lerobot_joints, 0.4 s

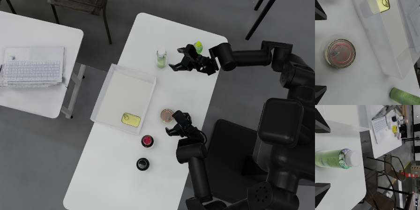R joints -2 -41 14 -113 -60 31 -42, 531 -309 170, 86 -14 -50, -16 -99 -1, 88. L joints -29 30 -60 -107 70 42 45, 427 -11 75, 59 -32 -74, -48 -88 0, 106. Camera 410 282 1540, 8 -23 -97, -94 -33 0
{"right_j1.pos": -1.9, "right_j2.pos": -40.5, "right_j3.pos": 14.3, "right_j4.pos": -112.6, "right_j5.pos": -59.6, "right_j6.pos": 31.5, "right_j7.pos": -42.3, "right_grip.pos": 83, "left_j1.pos": -28.5, "left_j2.pos": 30.1, "left_j3.pos": -60.3, "left_j4.pos": -106.7, "left_j5.pos": 69.7, "left_j6.pos": 42.4, "left_j7.pos": 45.1, "left_grip.pos": 100}

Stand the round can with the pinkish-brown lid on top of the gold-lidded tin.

{"right_j1.pos": -1.9, "right_j2.pos": -40.5, "right_j3.pos": 14.3, "right_j4.pos": -112.6, "right_j5.pos": -59.6, "right_j6.pos": 31.5, "right_j7.pos": -42.3, "right_grip.pos": 83, "left_j1.pos": -29.5, "left_j2.pos": 28.7, "left_j3.pos": -60.7, "left_j4.pos": -104.8, "left_j5.pos": 69.5, "left_j6.pos": 43.0, "left_j7.pos": 44.5, "left_grip.pos": 100}
